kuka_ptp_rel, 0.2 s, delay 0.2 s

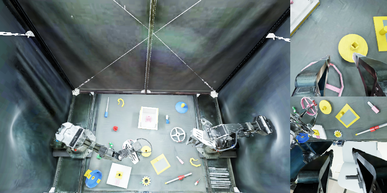R joints 11 -40 21 2 80 119, -60 -234 329, -11 47 -87, -32 -85 -42, 32. L joints -22 9 35 -112 -38 71, -40 47 74, 36 -60 -71, -85 -53 1, 41. Camera -230 48 1236, 46 -3 -89, 0 -100 3

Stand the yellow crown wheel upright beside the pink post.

R: PTP_REL {A1 0.03, A2 0.23, A3 0.04, A4 0.02, A5 -0.05, A6 -0.10}
R: GRIP(33.7)
L: PTP_REL {A1 -0.71, A2 0.54, A3 -0.53, A4 0.33, A5 -0.03, A6 0.10}
L: GRIP(40.4)
